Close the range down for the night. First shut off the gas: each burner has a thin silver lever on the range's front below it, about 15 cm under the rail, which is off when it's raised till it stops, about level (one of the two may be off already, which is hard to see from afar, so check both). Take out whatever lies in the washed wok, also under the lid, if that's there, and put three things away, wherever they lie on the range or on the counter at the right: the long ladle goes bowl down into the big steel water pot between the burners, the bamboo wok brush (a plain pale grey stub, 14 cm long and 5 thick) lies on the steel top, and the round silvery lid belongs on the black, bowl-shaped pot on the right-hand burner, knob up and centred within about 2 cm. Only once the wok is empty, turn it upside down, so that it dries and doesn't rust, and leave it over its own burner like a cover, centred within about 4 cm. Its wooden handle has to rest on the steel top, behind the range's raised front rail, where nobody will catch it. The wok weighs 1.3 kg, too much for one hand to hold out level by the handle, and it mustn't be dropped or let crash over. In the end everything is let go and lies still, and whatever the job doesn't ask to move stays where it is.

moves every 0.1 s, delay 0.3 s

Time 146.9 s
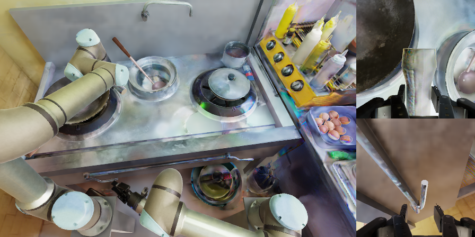C559 R419766309414500551480591465044 L427696419505599516568485572043

L567545460493507504490
L570547456493507504490
L531522478496503502490
L508506494
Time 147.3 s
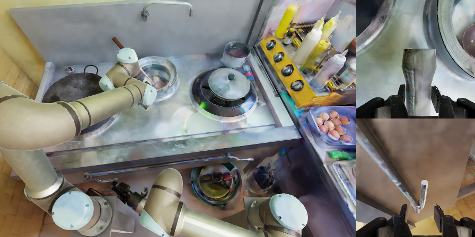C559 R419766309414500551480591465044 L459716406503600505575495566043

hold
hold
hold
L500507501
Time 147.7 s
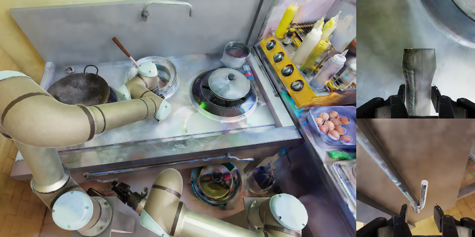C559 R419766309414500551480591465044 L472724397500600500578500562043

L500512500
L500517500
L499514499
L500511499
L500507499
L500506499
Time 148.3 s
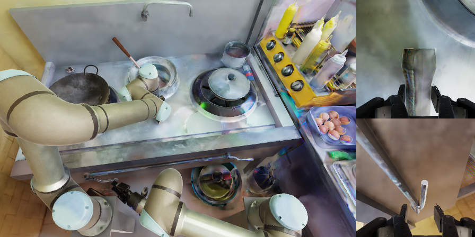C559 R419766309414500551480591465044 L472728398500600500578500563043

L500505499
L500504499500500500520
L500502499500500500520
L500501499500500500520
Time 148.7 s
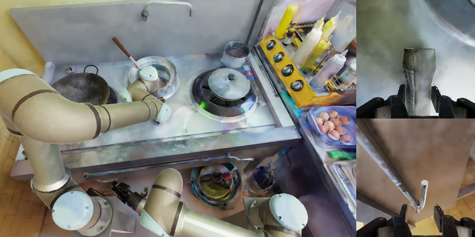C559 R419766309414500551480591465044 L472731398500600500578500563043

L500500499500500500513
L500494499
L500488500
L500483500
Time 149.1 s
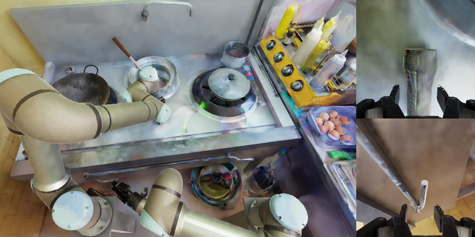C559 R419766309414500551480591465044 L472731398500600500578500563062

L501482501
L501482501
L501482501
L500482501
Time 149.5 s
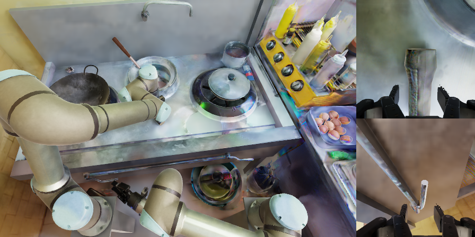C559 R419766309414500551480591465044 L471728397500600500578500563062

L500484500
L501490501
L501496501
hold
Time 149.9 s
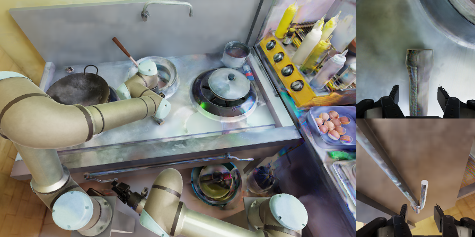C559 R419766309414500551480591465044 L471722397500600500578500563062

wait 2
L494497501500498500500
L476490503502492499500
L449480504503483497500
L421470502505473496500
L399463495506465495500
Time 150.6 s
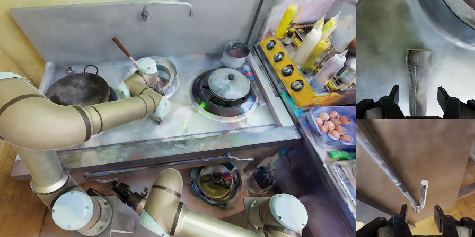C559 R419766309414500551480591465044 L470720398500600500577500564062

L381459484508458494500
L370459470510454493500
L367461454511450492500
L371465438511447492500
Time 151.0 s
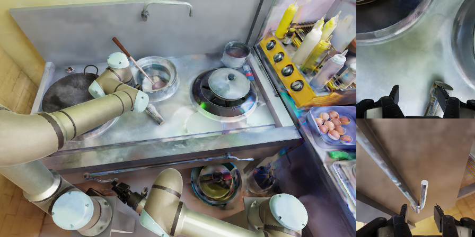C559 R419766309414500551480591465044 L442709398504600507551492586062

L379470424512446492500
L392476413513447492500
L407482407513449493500
L424488406513451493500
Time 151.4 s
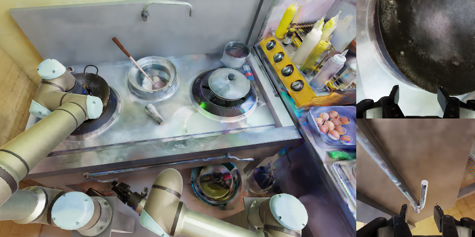C559 R419766309414500551480591465044 L395695382505597523489477597062

L441494412512456494500
L456498421512461495500
L469501434510468497500
L480502450507476498500
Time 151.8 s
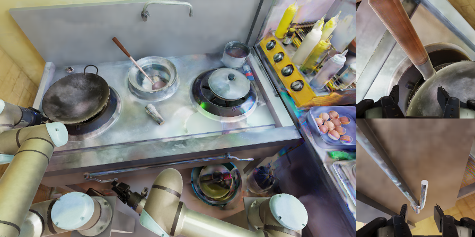C559 R419766309414500551480591465044 L361689351494592538433468567062

L489502469504486499500
L495501486502494499500
L500501495
hold
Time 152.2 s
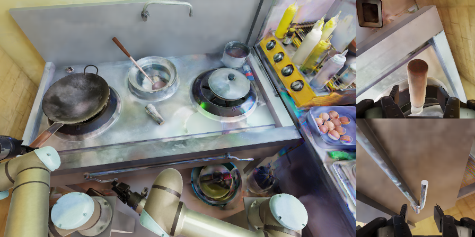C559 R419766309414500551480591465044 L350689329482588544412465533062

hold
hold
hold
hold
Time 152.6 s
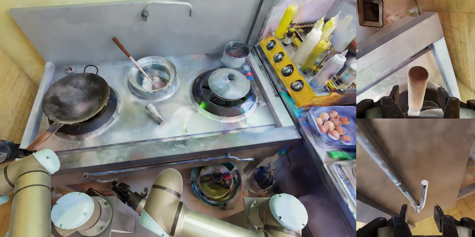C559 R419766309414500551480591465044 L349689327481587545411465530062

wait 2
L498505503
L497511506
L496515508
L497515507
L498512506
L498512506
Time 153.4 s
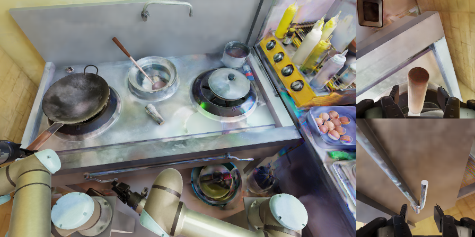C559 R419766309414500551480591465044 L348691328481587545411465530062

L497512507
L497515508
L497515508
L498512506
